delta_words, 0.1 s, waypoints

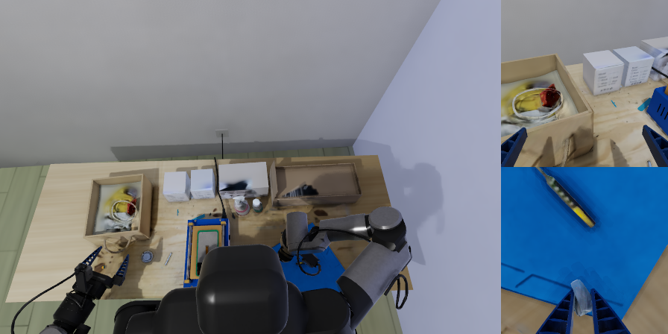R 135 1160 215, 0 100 0, -59 0 -81, 14. L -481 1009 176, 27 25 93, 96 -3 -27, 101. Camera 1205, -1 89 45, 100 1 0

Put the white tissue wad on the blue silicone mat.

R right 5 down 10 away 3 cw 1 close 7
